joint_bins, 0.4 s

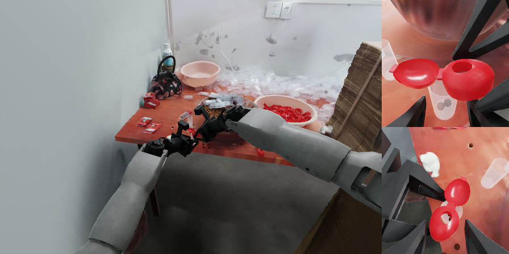R joints -69 -27 75 68 -54 -36 24, 793 28 66, 40 63 -66, 85 -53 0, 41. L joints 32 15 -22 -72 13 24 33, 805 51 22, 66 -68 -33, -72 -69 0, 45. Torso joints -485. Base. Camera 151 58 563, 81 0 -58, -1 -100 -1

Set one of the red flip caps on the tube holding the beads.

128 116 120 148 121 122 117 130 118 136 133 109 130 135 130 130 128 128 128 128
